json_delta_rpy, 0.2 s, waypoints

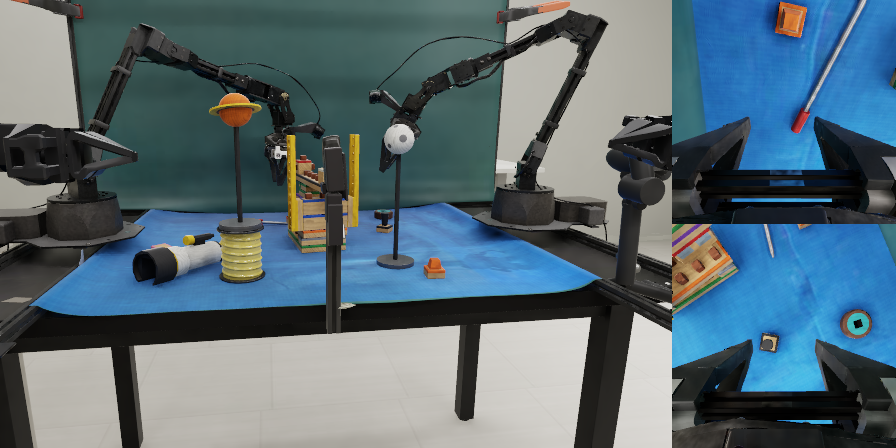R 137 -179 161, 22 45 -87, 91 -42 1, 55. L 259 78 114, 1 2 -100, -99 -16 -1, 55. Camera -979 107 274, 96 -14 -22, -15 -99 0

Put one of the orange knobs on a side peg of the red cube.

{"right": {"position": {"x": -1.5, "y": 2.7, "z": 4.8}, "rotation": {"roll": 0.7, "pitch": -0.5, "yaw": 0.3}, "grip": 1.00}, "left": {"position": {"x": 1.1, "y": -31.5, "z": -9.3}, "rotation": {"roll": -0.6, "pitch": -0.4, "yaw": -3.8}, "grip": 1.00}}
